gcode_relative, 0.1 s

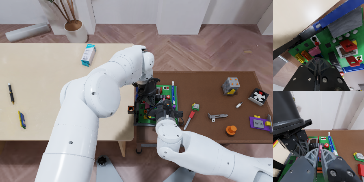R 470 -39 79, 87 0 -50, 0 -100 1, 6. L 482 11 49, -22 -26 -94, 86 -51 -6, 0. Camera 85 64 814, 51 3 -86, 5 -100 0

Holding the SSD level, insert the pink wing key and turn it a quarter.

T1 G91 G1 X0.1 Y-0.5 Z-0.9 A0.0 B0.0 C0.0 S0.0
